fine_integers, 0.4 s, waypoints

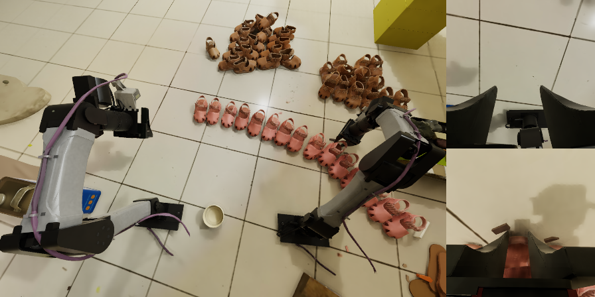R 390 -514 14, 9 -7 -99, -58 -82 1, 30. L 278 350 228, 45 0 -89, -1 -100 0, 68. Camera 57 4 728, 34 7 -94, 9 -100 -4
38996,-51443,1400,29520,-9354,1598,3020,27784,34966,22837,30543,-167,7284,6813

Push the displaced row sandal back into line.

38581,-49564,2197,29776,-8874,1570,3014,27783,34965,22837,30533,-173,7309,6876
